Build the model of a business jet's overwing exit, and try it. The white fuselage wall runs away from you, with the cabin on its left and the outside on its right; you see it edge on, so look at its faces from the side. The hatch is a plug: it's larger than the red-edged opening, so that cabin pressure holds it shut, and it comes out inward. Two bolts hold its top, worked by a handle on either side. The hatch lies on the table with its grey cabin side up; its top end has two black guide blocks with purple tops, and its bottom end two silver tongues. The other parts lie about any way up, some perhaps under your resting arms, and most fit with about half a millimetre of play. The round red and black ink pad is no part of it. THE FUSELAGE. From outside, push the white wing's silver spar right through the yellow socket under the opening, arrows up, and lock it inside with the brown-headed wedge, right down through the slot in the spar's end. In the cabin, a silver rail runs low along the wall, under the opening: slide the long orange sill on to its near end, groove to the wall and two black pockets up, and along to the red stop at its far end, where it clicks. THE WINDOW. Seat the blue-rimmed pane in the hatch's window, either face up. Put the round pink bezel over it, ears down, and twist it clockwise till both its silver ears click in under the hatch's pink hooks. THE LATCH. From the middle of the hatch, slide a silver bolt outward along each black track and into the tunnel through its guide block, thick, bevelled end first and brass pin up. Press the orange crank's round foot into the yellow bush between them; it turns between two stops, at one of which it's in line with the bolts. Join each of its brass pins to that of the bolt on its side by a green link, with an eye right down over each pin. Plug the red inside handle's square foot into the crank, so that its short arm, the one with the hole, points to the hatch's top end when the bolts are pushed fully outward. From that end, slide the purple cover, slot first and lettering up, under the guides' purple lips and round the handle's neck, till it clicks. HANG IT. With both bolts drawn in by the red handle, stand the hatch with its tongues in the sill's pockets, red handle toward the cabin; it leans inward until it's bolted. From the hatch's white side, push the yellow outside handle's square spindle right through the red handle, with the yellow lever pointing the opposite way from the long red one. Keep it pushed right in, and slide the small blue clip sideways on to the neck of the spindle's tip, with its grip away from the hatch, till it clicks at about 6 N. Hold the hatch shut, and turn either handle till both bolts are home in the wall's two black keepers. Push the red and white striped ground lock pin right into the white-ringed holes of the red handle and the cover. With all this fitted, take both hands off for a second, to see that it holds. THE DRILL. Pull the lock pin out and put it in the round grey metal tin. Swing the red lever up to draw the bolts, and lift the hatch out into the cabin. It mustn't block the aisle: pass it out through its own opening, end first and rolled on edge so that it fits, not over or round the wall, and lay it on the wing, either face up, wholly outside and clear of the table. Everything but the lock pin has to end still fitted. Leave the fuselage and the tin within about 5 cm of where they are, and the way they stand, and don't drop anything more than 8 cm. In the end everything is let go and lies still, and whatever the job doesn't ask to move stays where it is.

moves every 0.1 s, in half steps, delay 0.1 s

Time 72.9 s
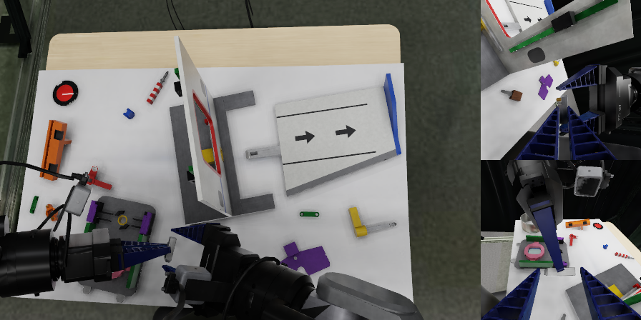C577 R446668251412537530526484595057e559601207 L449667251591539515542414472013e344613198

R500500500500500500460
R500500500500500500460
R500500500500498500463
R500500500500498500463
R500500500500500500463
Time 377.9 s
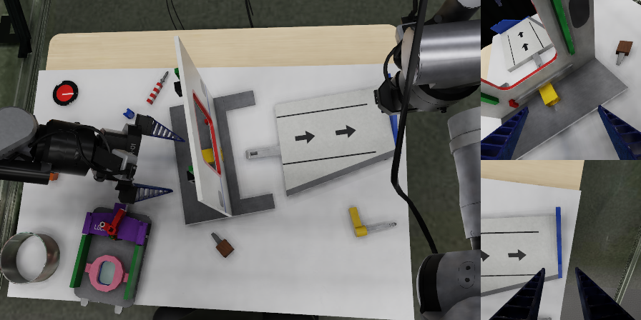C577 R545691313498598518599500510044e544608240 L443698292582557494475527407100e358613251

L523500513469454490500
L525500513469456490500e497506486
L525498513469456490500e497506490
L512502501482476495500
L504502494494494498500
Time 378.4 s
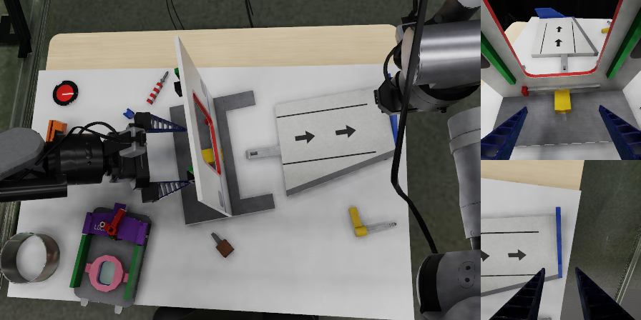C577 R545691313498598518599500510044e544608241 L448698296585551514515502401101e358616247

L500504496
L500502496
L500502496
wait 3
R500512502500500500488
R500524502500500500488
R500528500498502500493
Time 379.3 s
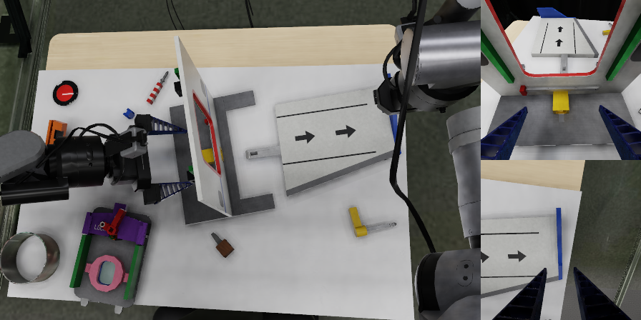C577 R545692313498598518599501510036e543609241 L448698295585550514516500401101e358616247

R502526502
R502516502
R502516500500500498488
R502518502500500498488
R502520502500500500493
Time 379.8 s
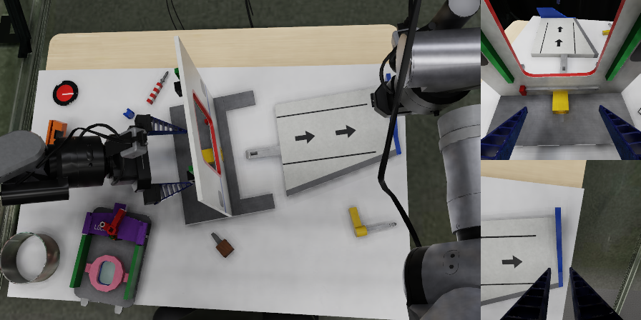C577 R545698313498598518600500510025e541610243 L448698295585550514516500401101e358616247

R504516502
R502516500
R500514502
R502512502
R502512502
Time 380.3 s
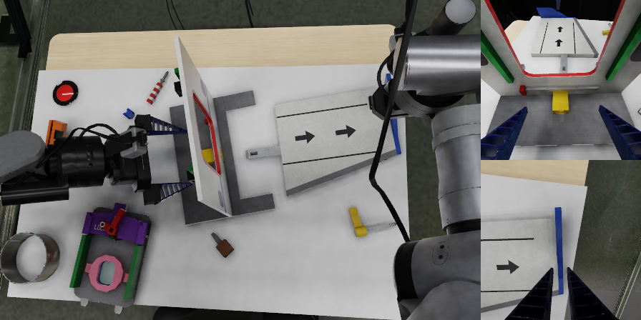C577 R545702314498598518600501510021e539610244 L448698295585550514516500401101e358616247

R502512500
R502510500
R502508500
R502508502
R502508502
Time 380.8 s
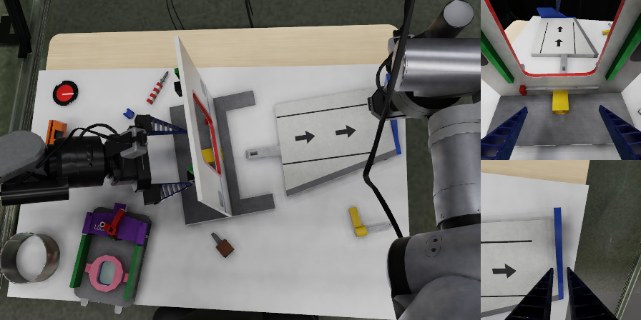C577 R545704314498598518600501510021e537610246 L448698295585550514516500401101e358616247

R502508502
R502510500
R502510500
R502510500
R500508502
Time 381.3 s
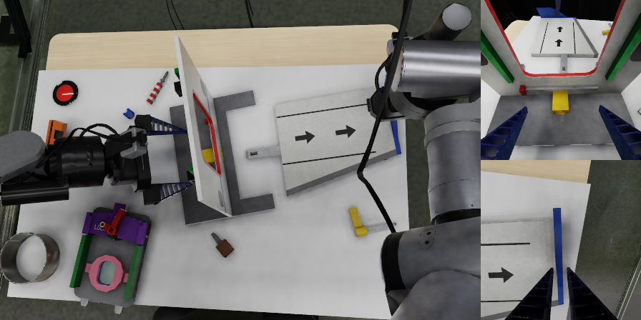C577 R545707315498598518600501510021e536610247 L448698295585550514516500401101e358616247

R502508502
R502504500
hold
hold
hold
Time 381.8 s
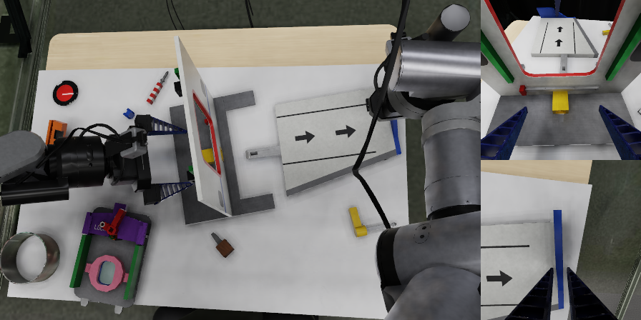C577 R545708315498598518600501510021e535610248 L448698295585550514516500401101e358616247

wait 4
R500500500500500500480
R500500500500500500479
R500500500500500500491
R500500500500500500493
R500500500500500500493
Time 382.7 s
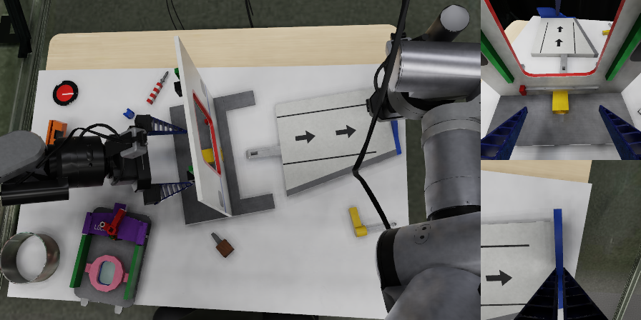C577 R545708315498598518600500510008e535610248 L448698295585550514516500401101e358616247

R500500500500500500493
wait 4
R500488502
R500474502
R501472516500496500493
R499480526502492500493
R497488522
R495496512
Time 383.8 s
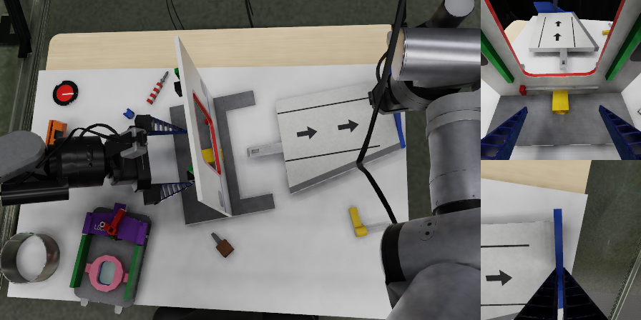C577 R546703317498598518599500513008e536609249 L448698295585550514516500401101e358616247

R497498510500498502493
R497496514502496502493
R497496512
R495496512500498500493
R497496510
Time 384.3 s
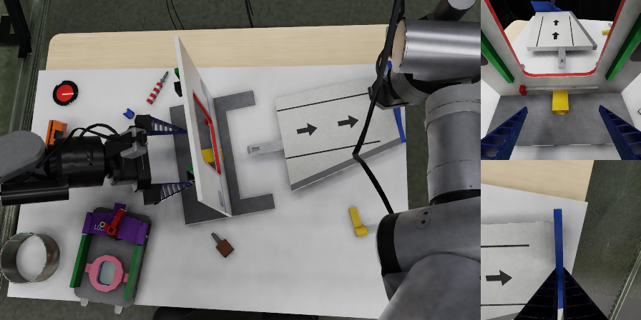C577 R545703320497598518599500515008e535608251 L448698295585550514516500401101e358616247

R496498508
hold
hold
hold
hold
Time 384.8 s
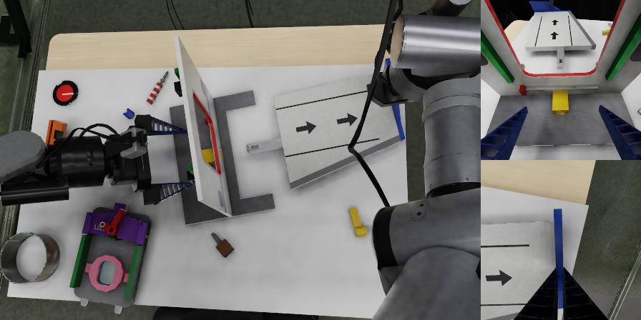C577 R545703320497598518599500515008e534607253 L448698295585550514516500401101e358616247

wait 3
R498502500
R494504500
R492506500500498500493
R492506500
R492506500
R492506500
R492506498
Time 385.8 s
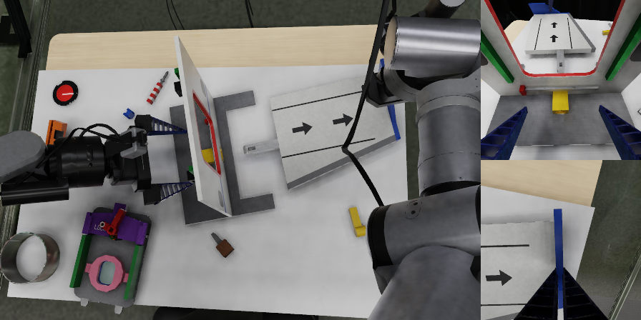C577 R543704321497598518599500516008e533607253 L448698295585550514516500401101e358616247

R496504498
hold
hold
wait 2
R496500498
R492500498
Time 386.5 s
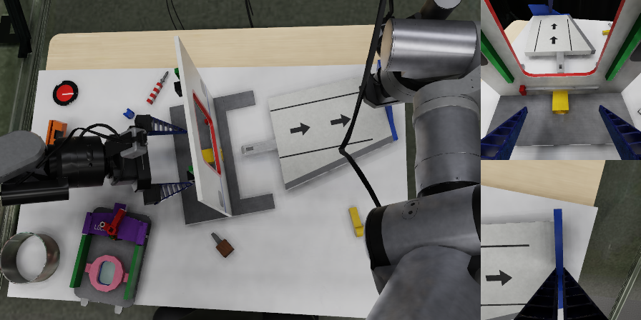C577 R542704321497598518599500516008e532608253 L448698295585550514516500401101e358616247

R490500499
R490500499
R490500499
R490500499
R490500499
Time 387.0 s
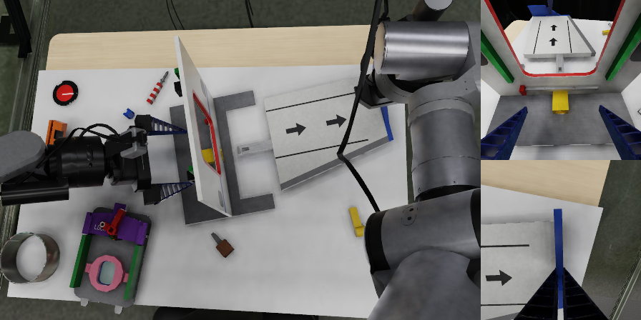C577 R540704321497598518599500516008e532609252 L448698295585550514516500401101e358616247

R492500498
R492500496
R490500497
R490500497
R490500499
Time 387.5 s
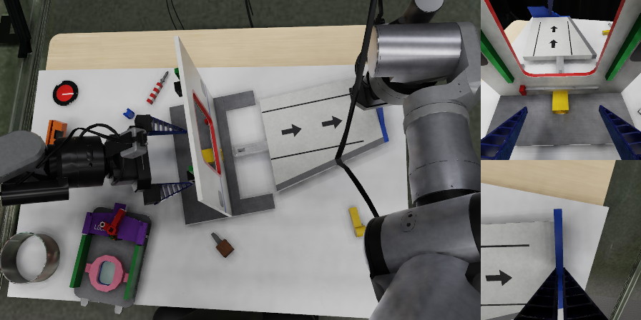C577 R538705320497598518599500516008e532610251 L448698295585550514516500401101e358616247

R492500498
R490500499
R490500499
R490500499
R490498499
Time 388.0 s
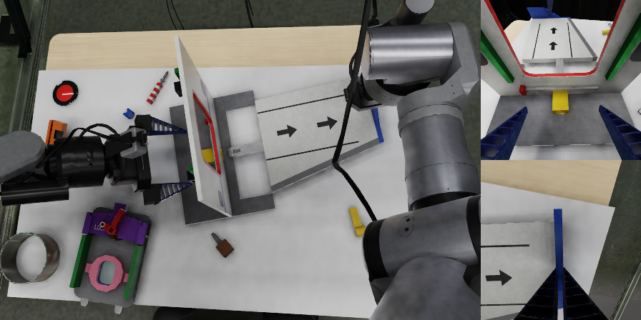C577 R535705320497598518599500516008e532610251 L448698295585550514516500401101e358616247

R490500497
R490500497
R492500496
R492500498
R492500498
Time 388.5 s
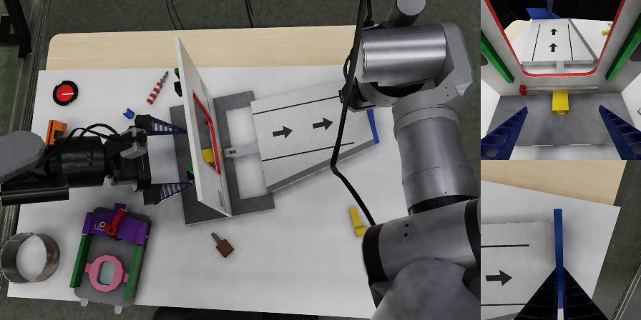C577 R533704319497598518599500516008e532611250 L448698295585550514516500401101e358616247

R492500498
R492500498
R492500498
R492500498
R492500498
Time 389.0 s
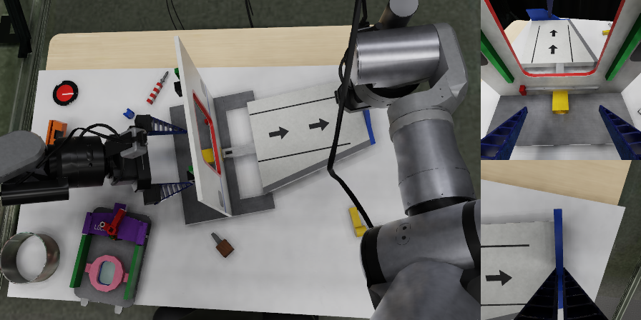C577 R531704319497598518599500516008e531612249 L448698295585550514516500401101e358616247

R492500498
R492500498
R494500496
R492500496
R490500497
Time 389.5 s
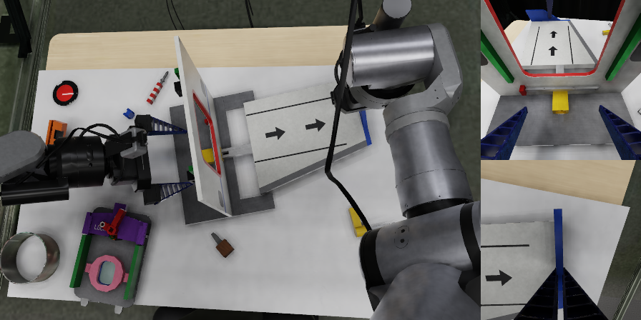C577 R530704319497598518599500516008e531612249 L448698295585550514516500401101e358616247

R488500499
R492500498
R492500498
R490500497
R488500497
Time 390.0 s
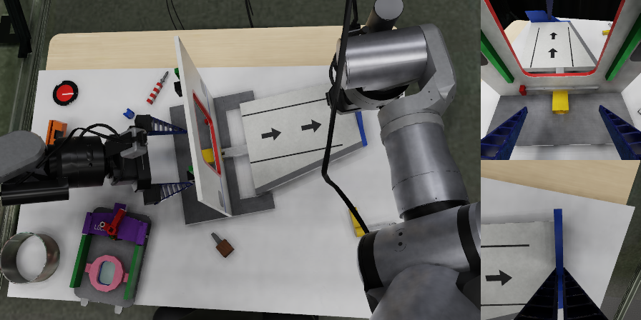C577 R527704319497598518599500516008e531613248 L448698295585550514516500401101e358616247

R492500498
R492500498
R490500497
R488500497
R492500498
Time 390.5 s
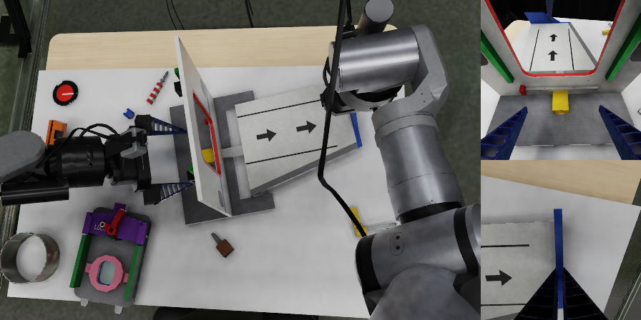C577 R525704318497598518599500516008e530614248 L448698295585550514516500401101e358616247

R492500498
R490500497
R488500497
R492500498
R492500498
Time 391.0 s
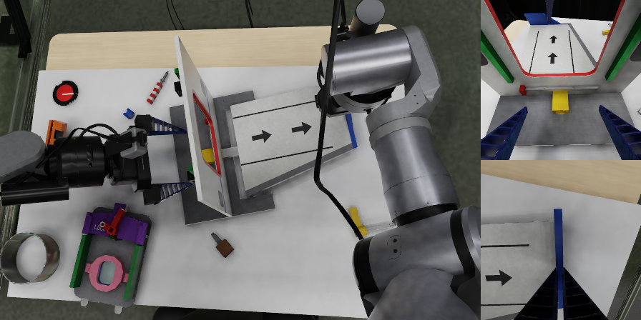C577 R523704318497598518599500516008e530614247 L448698295585550514516500401101e358616247

R490500497
R488500497
R492500498
R492500498
R490500497
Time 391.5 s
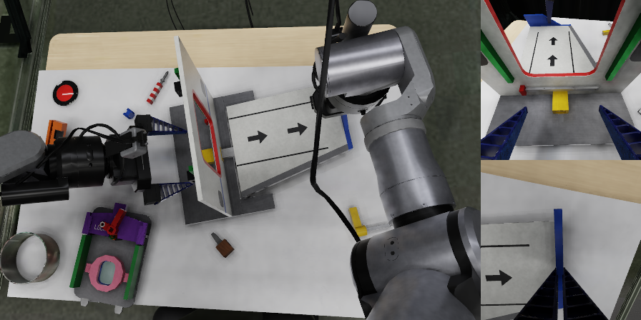C577 R521704317497598518599500516008e529615247 L448698295585550514516500401101e358616247

R488500497
R490500497
R492500498
R490500499
R490500497
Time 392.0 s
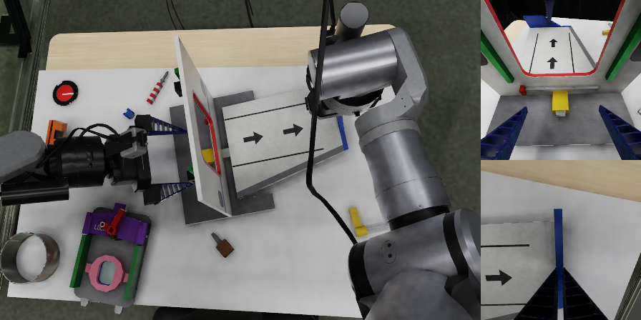C577 R519705317497598518599500516008e529616246 L448698295585550514516500401101e358616247

R490500497
R492500496
R490500499
R490500499
R490500497
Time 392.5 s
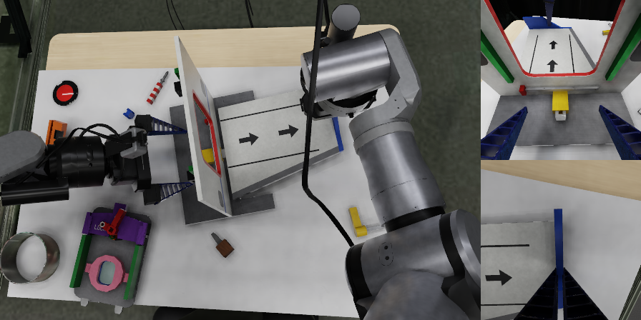C577 R516705316497598518599500516008e528616246 L448698295585550514516500401101e358616247

R492500498
R492500498
R494500498
R494500498
R496500498
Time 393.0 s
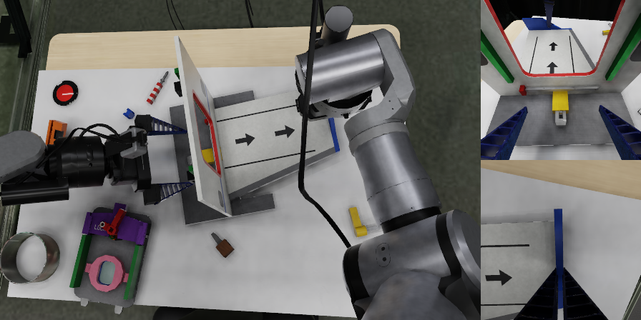C577 R515704316497598518599500516008e527616246 L448698295585550514516500401101e358616247

R496500498
R496500498
R496500498
R496500498
R496500498
R496500498
R496500498
R498500498
R500498500502498502493
R500500500502498502514
R500500498500500500512
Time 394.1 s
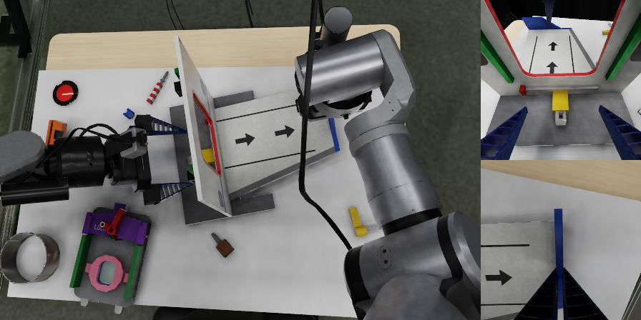C577 R515704316497598519599500517009e528617246 L448698295585550514516500401101e358616247

R500500500500500500509
hold
hold
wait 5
L489484485482490499495
L480470467462478500495
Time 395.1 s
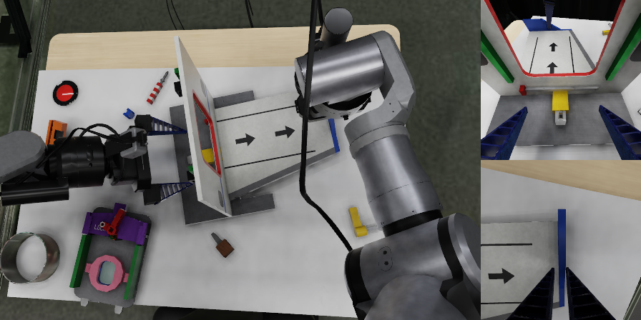C577 R514704316496598519599500517018e528617245 L448698295585551514518497402100e356615247

L480462457458476500489
L488458455458478498492
L484460455458478498487
L482460457458478500491
L482462455456478500487
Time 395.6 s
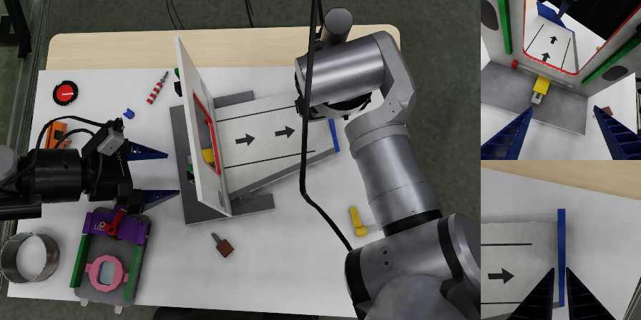C577 R514704316496598519599500517018e528617245 L442689285582556513540461417084e345602250

L482460457458478498491
L480462457458478498487
L480462457456478500492
L480460459456476500488
L480460459458476500491
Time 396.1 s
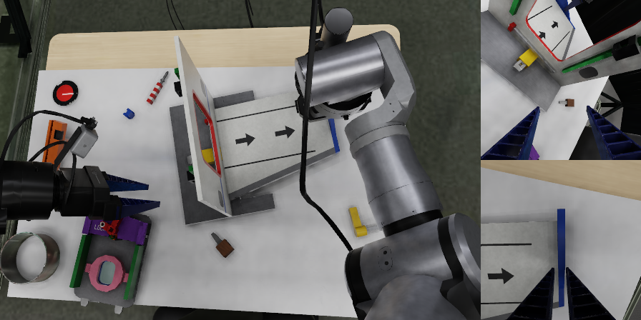C577 R514704316497598519599500517018e528617245 L436679273580560507555433451065e338588253

L480462457458476500487
L480462459458478498491
L480462459456478498487
L480462459456476500491
L480462457458476500487
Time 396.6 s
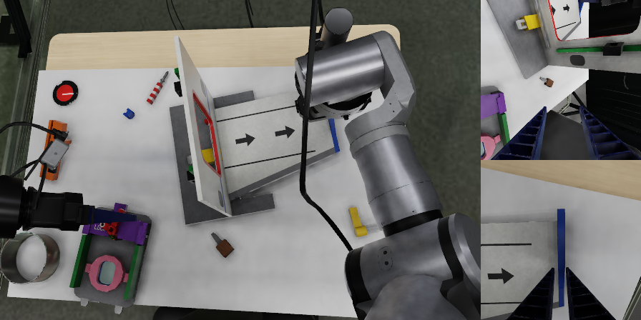C577 R514704316497598519599500517018e528617245 L431670263579561501561421495045e334577251

L480462457456476498492
L489476475474486499495
L498492492
hold
hold
